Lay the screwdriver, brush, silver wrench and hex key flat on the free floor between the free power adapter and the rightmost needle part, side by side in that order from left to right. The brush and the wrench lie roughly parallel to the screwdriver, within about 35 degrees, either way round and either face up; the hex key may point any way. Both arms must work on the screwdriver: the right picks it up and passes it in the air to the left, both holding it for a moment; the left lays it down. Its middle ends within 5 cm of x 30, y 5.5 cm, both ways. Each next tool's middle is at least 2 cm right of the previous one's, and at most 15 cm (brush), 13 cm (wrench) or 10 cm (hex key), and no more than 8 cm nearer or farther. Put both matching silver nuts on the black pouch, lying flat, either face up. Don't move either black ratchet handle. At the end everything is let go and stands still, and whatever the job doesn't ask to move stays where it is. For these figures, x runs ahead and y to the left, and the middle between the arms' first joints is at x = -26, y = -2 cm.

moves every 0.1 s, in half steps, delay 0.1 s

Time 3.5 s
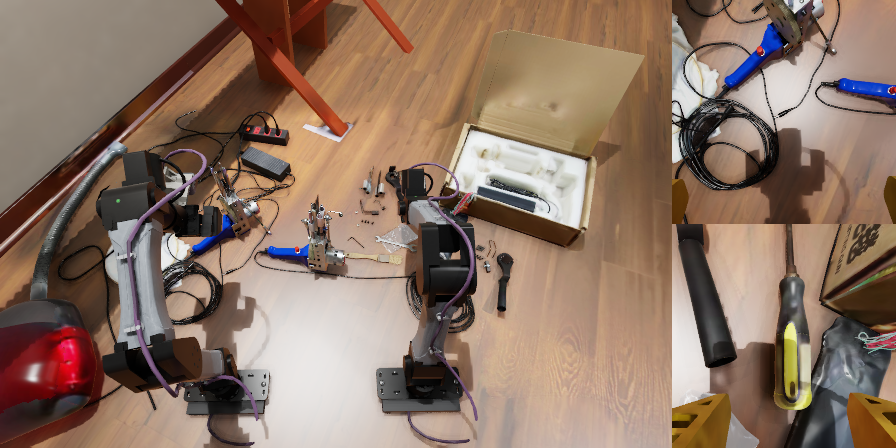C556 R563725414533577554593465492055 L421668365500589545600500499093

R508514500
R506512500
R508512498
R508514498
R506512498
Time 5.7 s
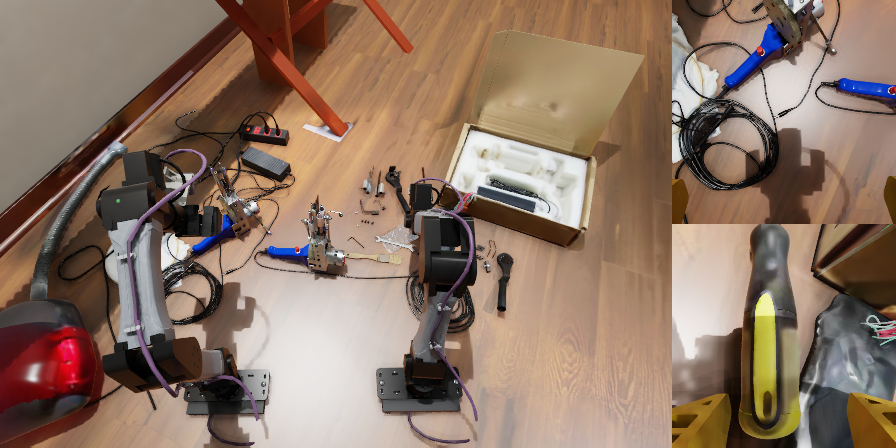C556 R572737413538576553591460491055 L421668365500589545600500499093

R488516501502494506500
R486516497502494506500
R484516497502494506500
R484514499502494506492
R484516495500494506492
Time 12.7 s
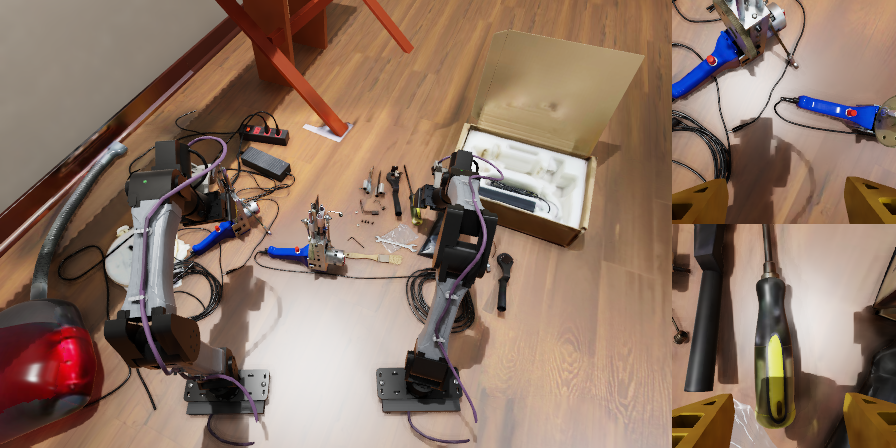C556 R568727421479588542597524497051 L432674375512590542599484505053

R500492506
R502496502
hold
hold
hold
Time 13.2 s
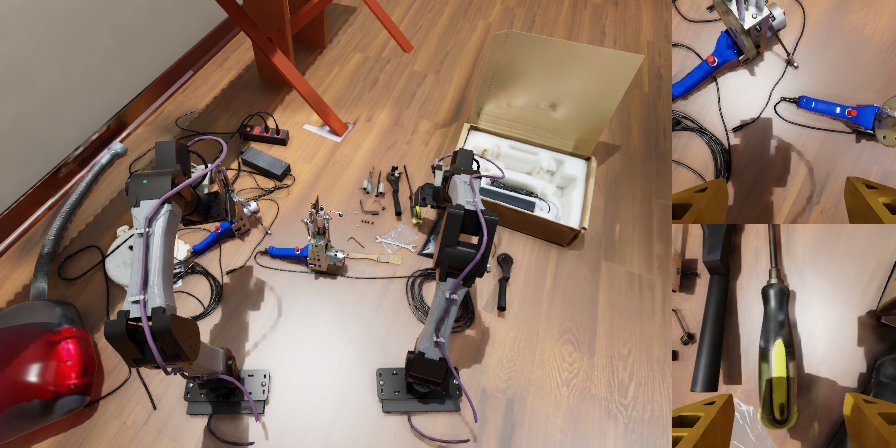C556 R568726422478587543597525499051 L432674375512590542599484505053

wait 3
R489522491496502504500
R477544481492502506500
R471560478490504507500
R471570478490504507500
R473560490496504506500
R474548500
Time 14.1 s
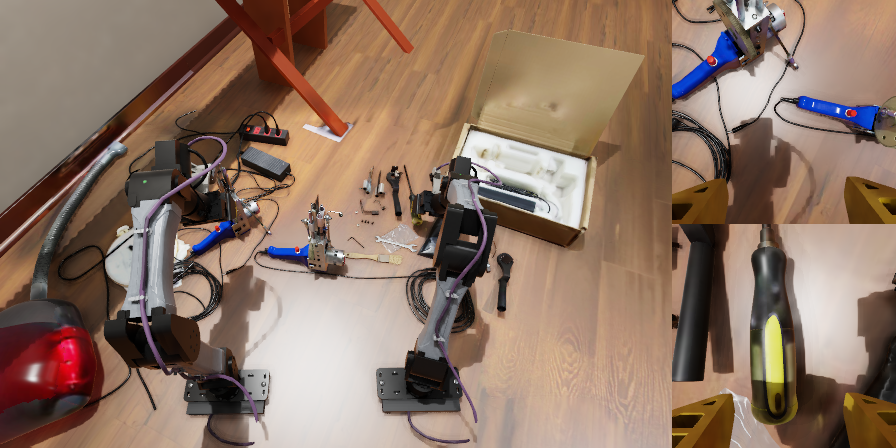C556 R566733418476589538596527497051 L432674375512590542599484505053

R476538505
R478534507
R480532505
R480532503
R480530499
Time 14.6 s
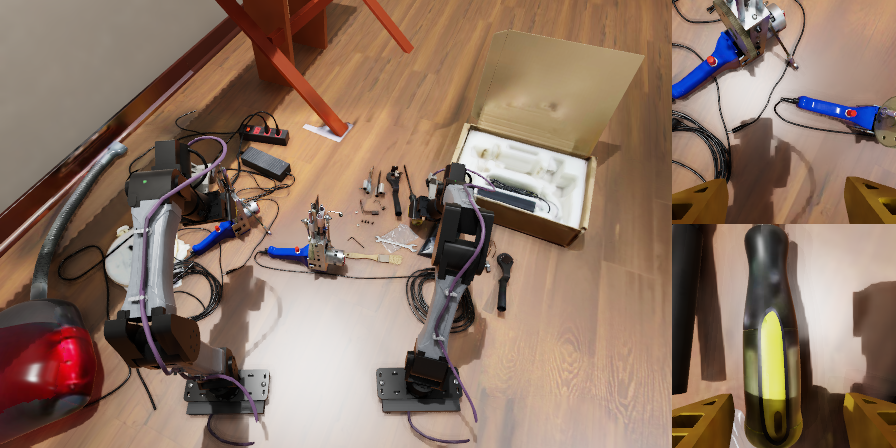C556 R565738418475589538596528497051 L432674375512590542599484505053

R482530495
R484526493
R485526491
R485526489500504502494
R485524489498504502494
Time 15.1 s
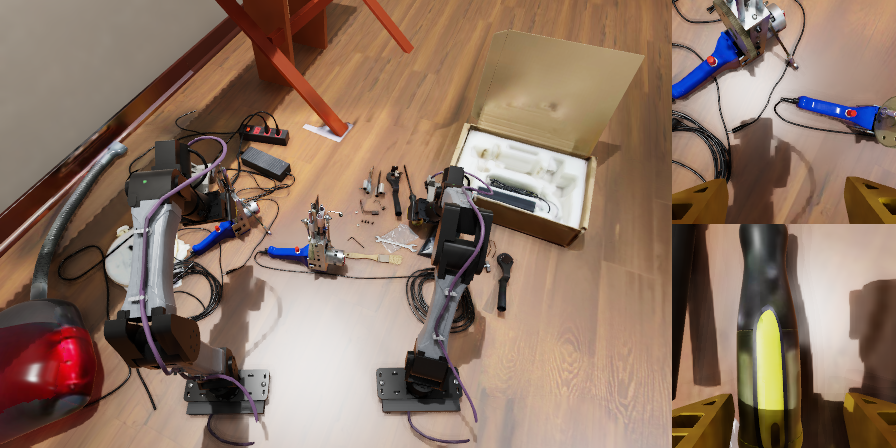C556 R564740418476589539596528497050 L432674375512590542599484505053

R485524485498504502491
R485524483496504504494
R485522481496504504460
R487520483494504502460
R489518485494504502467
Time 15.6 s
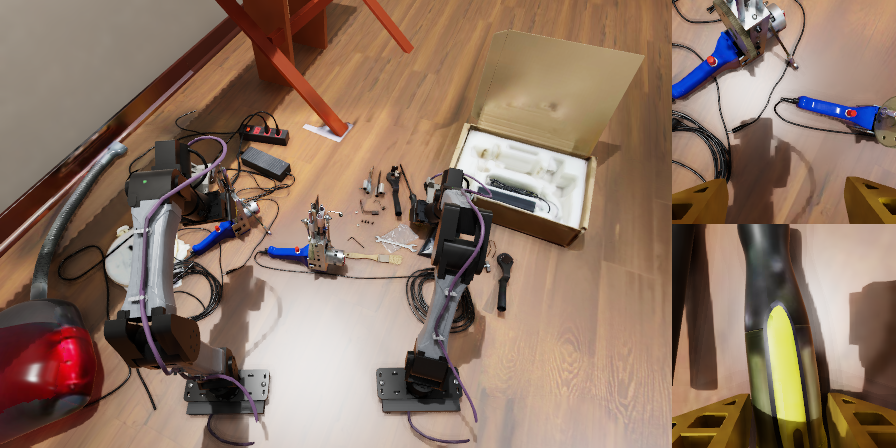C556 R564741418475588541596528498034 L432674375512590542599484505053

R489518483494504502467
R489518485494504502467
R489518483494504500490
R491516483494502500490
R491516483492502500490
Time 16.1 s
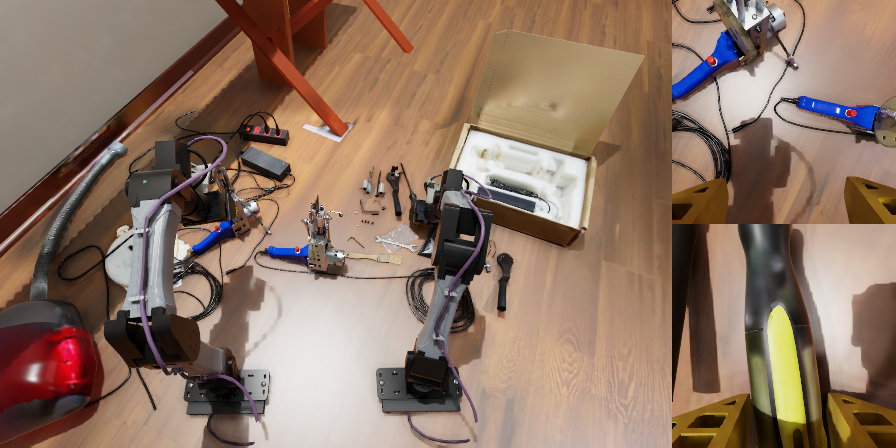C556 R563741419475587542596529497034 L432674375512590542599484505053

R493516484492500500490
R491516481492500500490
R491516481492500500490
R493516484492500500490
R493514486492500500490
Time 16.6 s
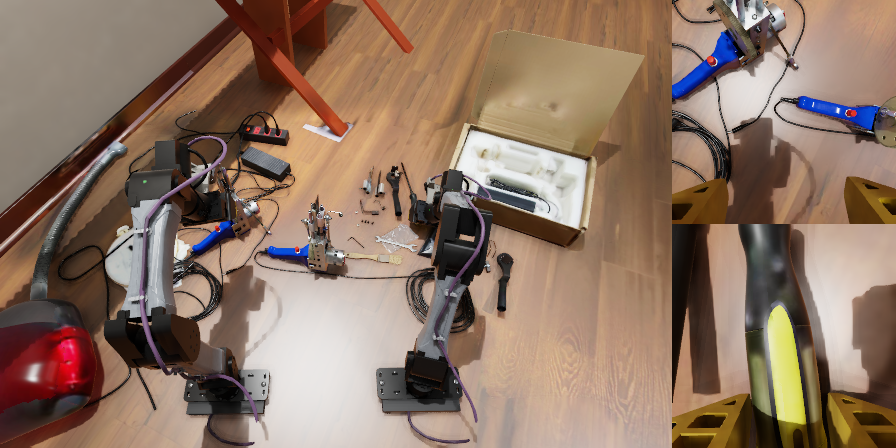C556 R563741419475587543596529497034 L432674375512590542599484505053

R493514486492500500490
R493514484492500500490
R493514486492500498490
R493514486492500498490
R493514486492500498490
R493514486492498500490
R493514486492498500490
R493514486492498500490
R493514486492498500490
R503490490492498500490
R510466495492498500490
R512436493492498500490
R516408493
R518408505
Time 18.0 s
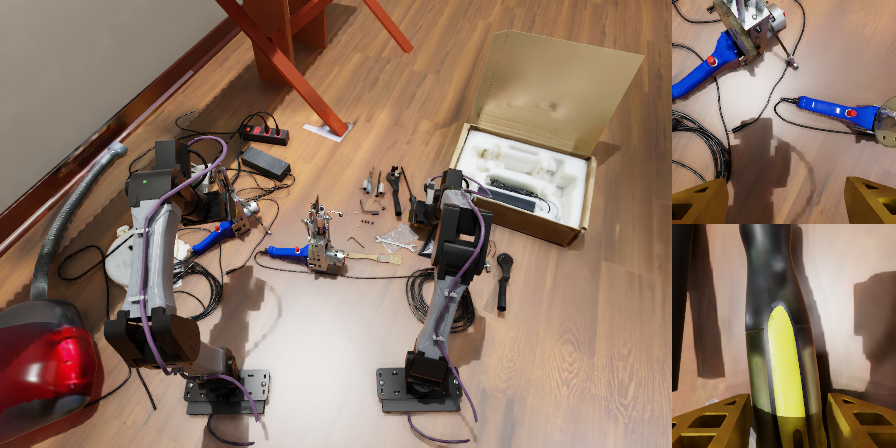C556 R563741416474589537595531494034 L432674375512590542599484505053

R513386515512502501490
R507366522520506505490
R506364528524506505490
R488354537529508514490 L508502508500500494500
R467348546533508522490 L517504515501498490500
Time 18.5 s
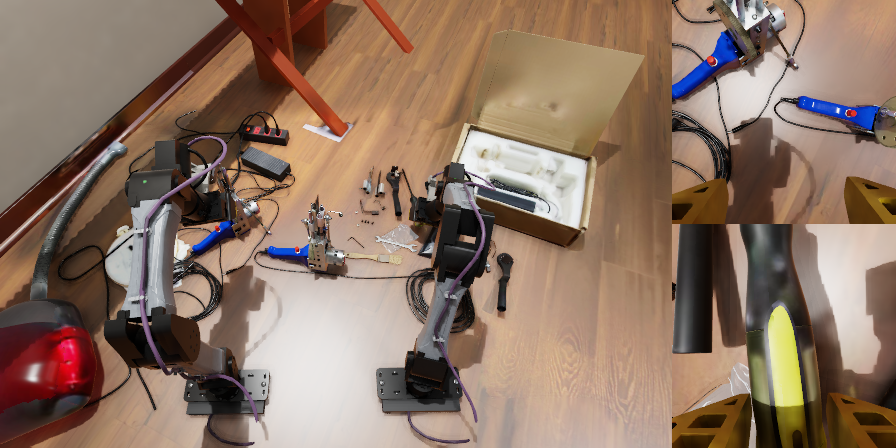C556 R562734412472591532594532490034 L432674375512590542599484505053

R469366544531506520490 L515504515501498490500
R457360545533506524490 L523506523501498486500
R443362543530504528490 L541510543499498478500
R427360542530502532490 L562514564500498470500
R444372539531500524490 L555514559502500474500
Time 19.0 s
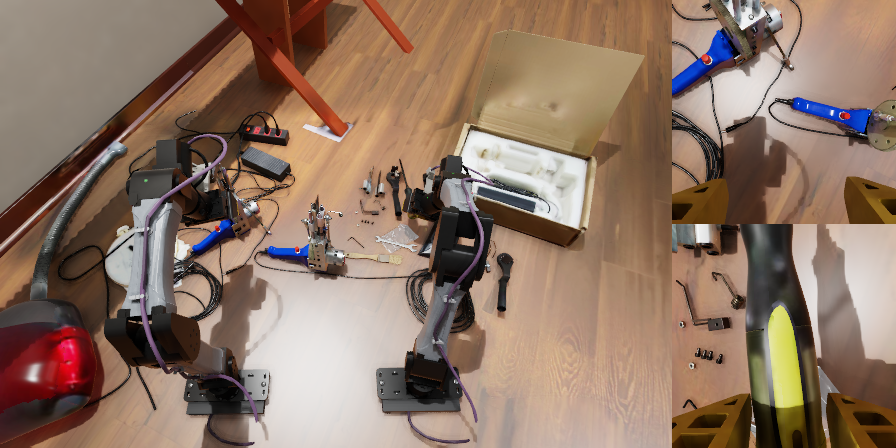C556 R555727414465587535590542486034 L433674376514590542598482508053

R440372538528498526490 L558516562502498472500
R460380538529498520490 L545508549503498478500
R446378537527496524490 L558510560504498474500
R430374536526494526490 L568514570502498470500
R414370535524492530490 L577516581502498466500
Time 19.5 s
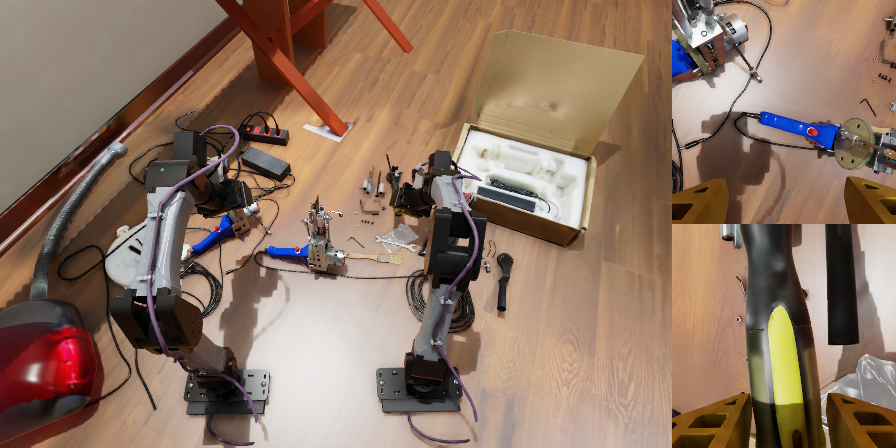C556 R543721415454582535583553486033 L443676385524588542595469510053

R430376532524494526490 L564514568502498472500
R432378532524494528490 L564514566502496470500
R430380530522494527490 L568510568504496470500
R418376529522492531490 L577512579504498466500
R430382530522492527490 L566514566502500472500
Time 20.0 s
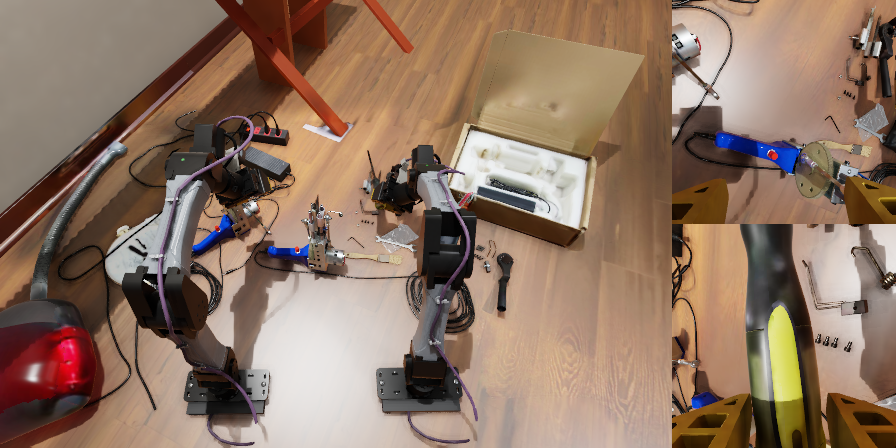C556 R528715415443576531577563487033 L453678395535584543589457513053

R428386528522492529490 L566514568502498470500
R426388528520492531490 L570512568502498468500
R416388529520490533490 L579512577504498466500
R428392532522492529490 L568514564504500472500
R434398532522492529490 L570514566502500470500
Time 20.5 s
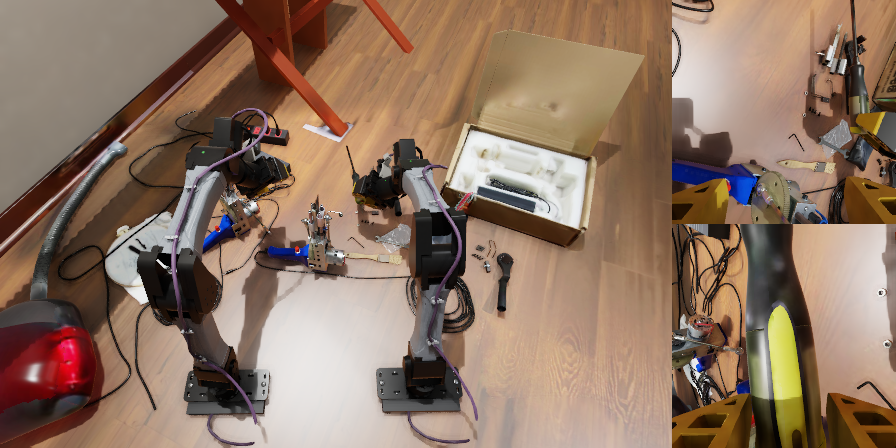C556 R513708415433569527569571488033 L463681406545578544582445515053

R442404537522496531490 L572512570502498468500
R439402540524496534490 L581514579504498466500
R451406543526496528490 L568516560502500472500
R468414540527496522490 L568516560502500472500
R485420541529496518490 L568512562504500470500
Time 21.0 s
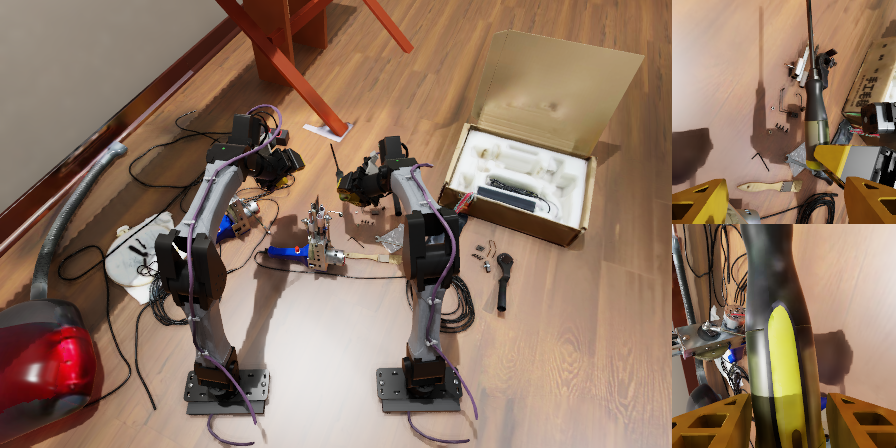C556 R503704414426563524561578485033 L474684415553572545573434518053

R494424540529496516490 L572512566504500470500
R494426540529496514490 L570518560504502472500
R496428540529496514490 L551516543501504478500
R498434536527496512490 L544512537503504480500
R501452524522498507490 L540510534503504482500
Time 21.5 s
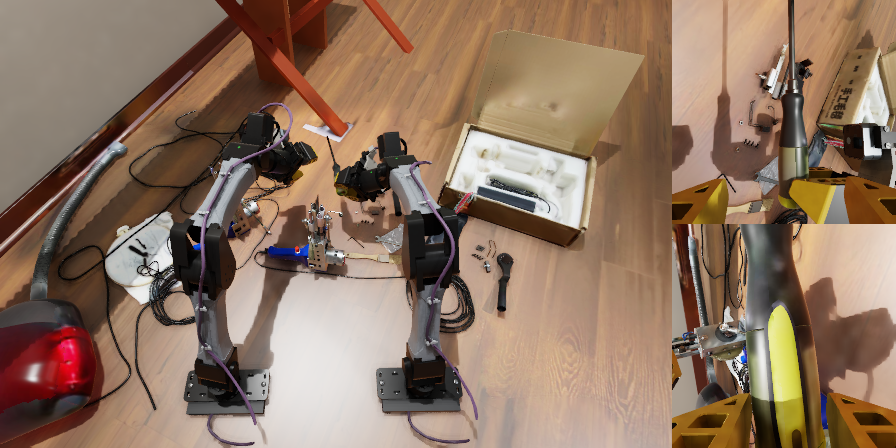C556 R501699417423558527558581490033 L482686424560565547565426520053

R501474512512498505490 L542512535503504484500
R504488506 L542518531503504486500
R506492502 L540520527501506486500
R506494502 L537520524503506488500
R504498500 L536520526503506488500
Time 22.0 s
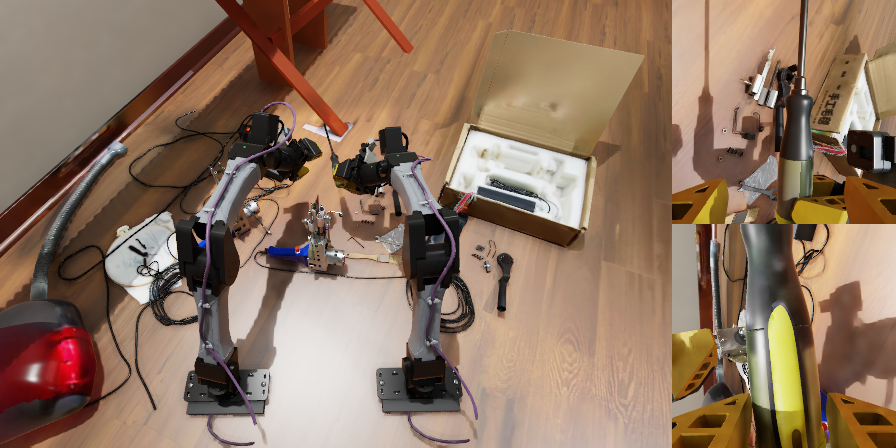C556 R500695419421554529555583496033 L485686427562562548561423520053

L535520524503506488500
L535518522503506488500
L529516518501506490500
L525514516502506492500
L523514513502506494500
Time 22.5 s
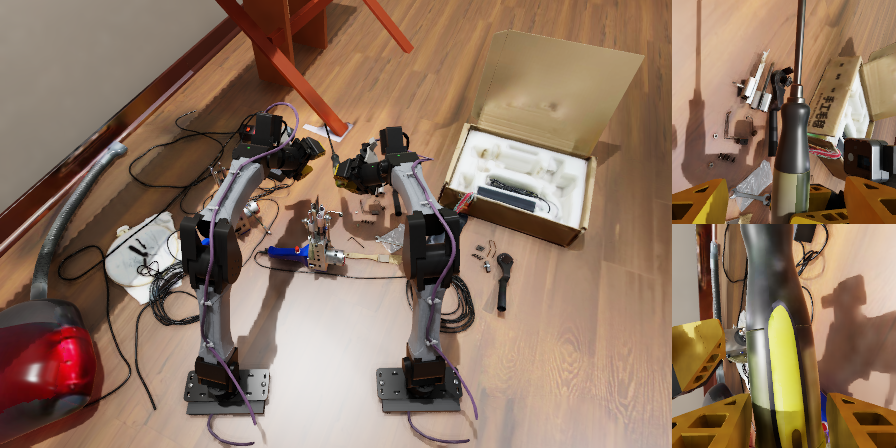C556 R501695419421554529555583496033 L488687430564559549558421520053

L523516511500506494500
L521516511500506494500
L521516511500506494500
L518518507500506496500
L512512505
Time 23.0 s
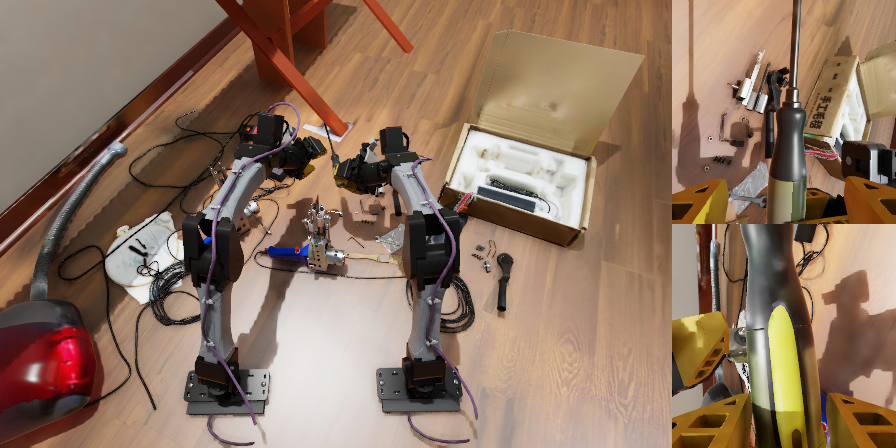C556 R501695419421554529555583496033 L489688431565558548557420520053

L506500502
L502496500
hold
hold
hold
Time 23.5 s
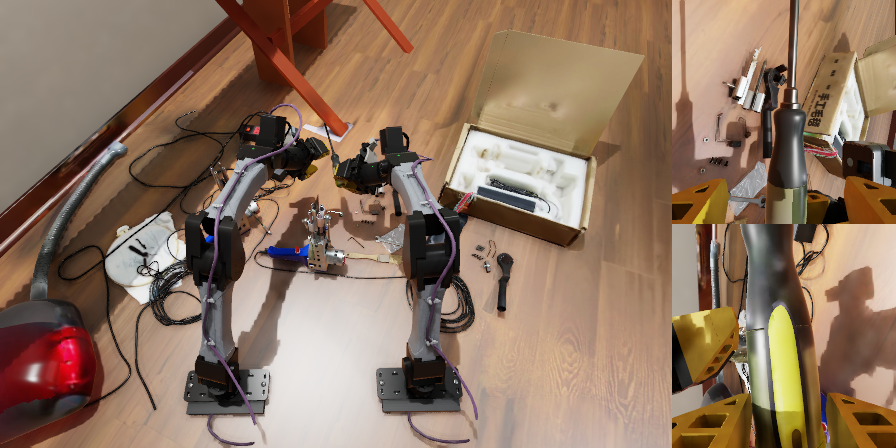C556 R501695419421554529555583496033 L491689431567557548556419518053

hold
L514510505502506500500
L529520512504512500500
L541528521504512500500
L543532521504510502500
L535528518502506502500
L525516516
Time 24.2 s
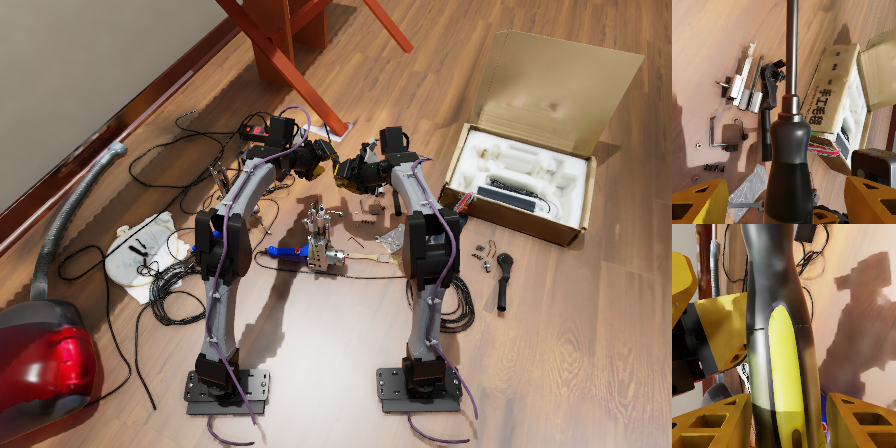C556 R501695419421554529555583496033 L497693434569557544557419516053

L515506517
L511506515
L509510515
L511514515
L511516515
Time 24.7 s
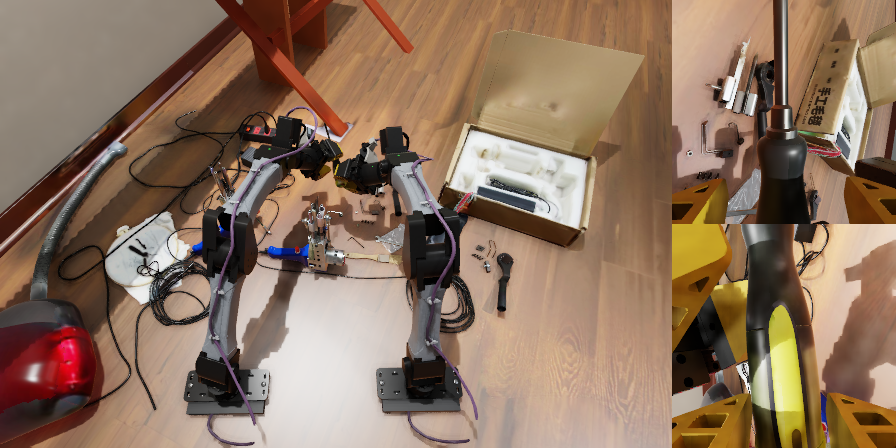C556 R501695419421554529555583496033 L500695435570556544557419513053

L511516515
L505512512
L501508512
L497504512
L495504510
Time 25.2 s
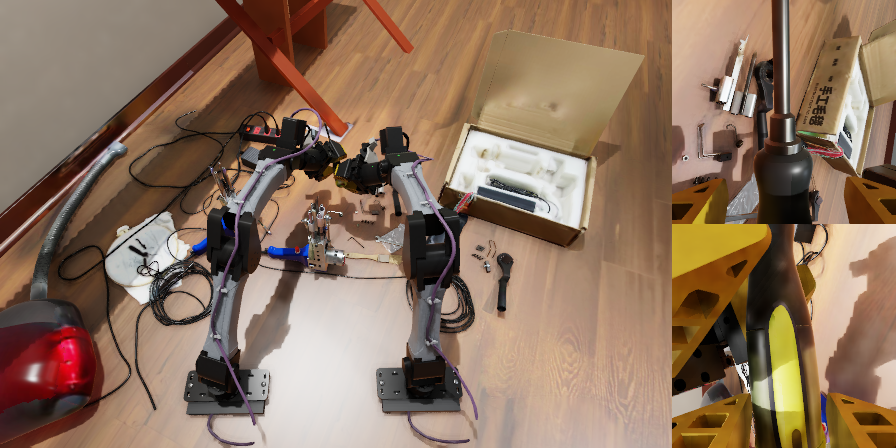C556 R501695419421554530555583496033 L503697436571556543557419513053

L496506508
L496506508
L496508508
L496506506
L498504504
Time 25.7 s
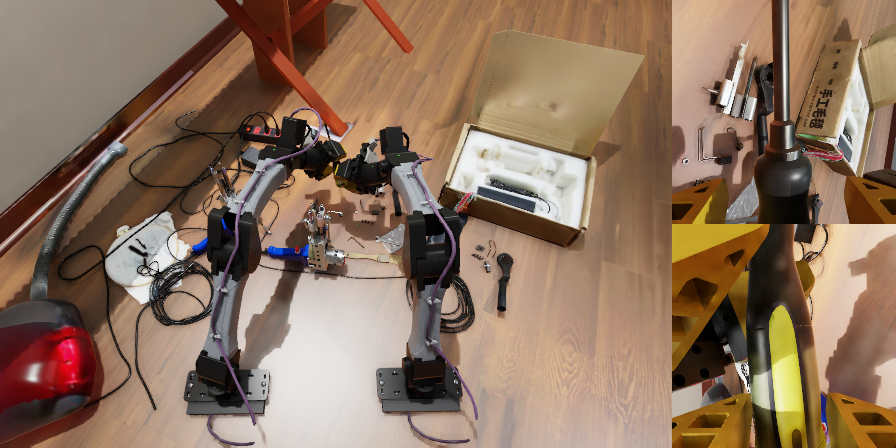C556 R501695419421554530555583496033 L502697437570556544557419513053

hold
hold
hold
L500498500502500500460
L500498500502502500460
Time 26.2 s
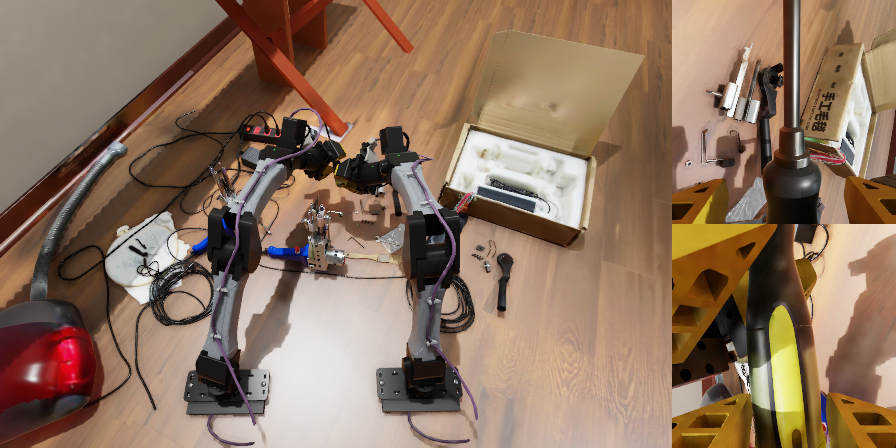C556 R501695419421554530555583497033 L502697438569557545557419514044

L500500500500502500466
L500502498502502502478
L500502498502502502478
L500502498500502502478
hold
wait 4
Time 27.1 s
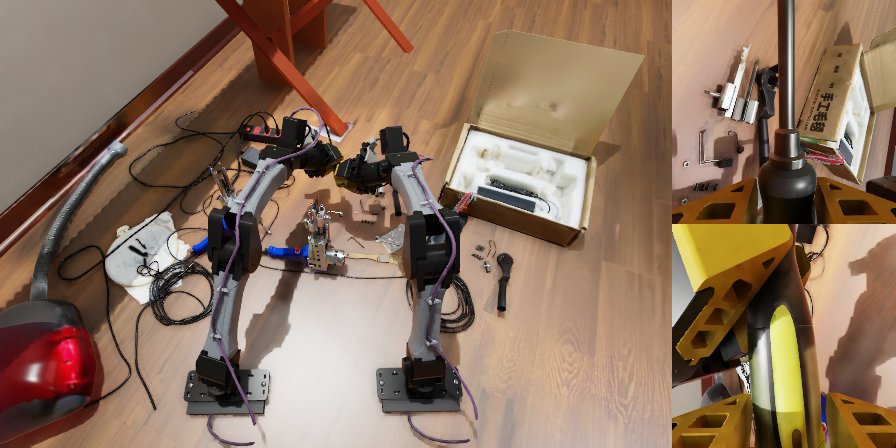C556 R501695419421554530555583497033 L502697438569556545557419514024

hold
hold
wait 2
R500502500500500500524
R500502500500500500524
R500502500500500500522
